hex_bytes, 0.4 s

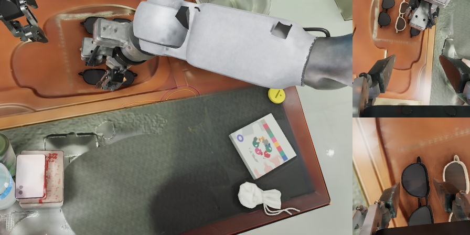R 49 835 398, -27 96 9, -9 -12 99, 52. L -65 588 362, 35 93 14, 35 1 -94, 64. Camera 857, 26 91 34, 96 -27 0

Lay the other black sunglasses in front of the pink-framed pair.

7FF7F96C88057FB7FF64380080080080080080044F
